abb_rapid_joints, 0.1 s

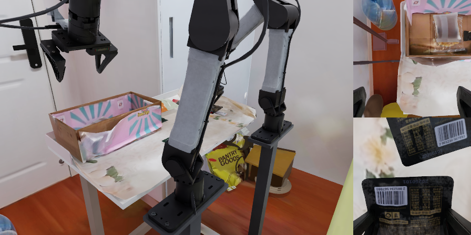R joints -4 91 49 -37 -3 -11, 290 -242 25, 19 4 -98, 12 -99 -2, 70. L joints 20 77 90 -79 9 19, 274 306 271, 43 0 -90, 0 -100 0, 98. Camera -276 573 401, 62 -68 -40, -74 -67 -1
T_ROB_R: MoveAbsJ [-4.1,90.6,48.6,-37.3,-2.9,-10.6], vmax, fine, tool0;
T_ROB_R: g_MoveTo 69.7;
T_ROB_L: MoveAbsJ [20.2,77.0,90.3,-79.2,8.8,18.6], vmax, fine, tool0;
T_ROB_L: g_MoveTo 97.9;

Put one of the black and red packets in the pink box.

T_ROB_R: MoveAbsJ [0.8,82.7,58.6,-49.2,-1.1,-4.4], vmax, fine, tool0;
T_ROB_R: g_MoveTo 65.1;
T_ROB_L: g_MoveTo 98.2;
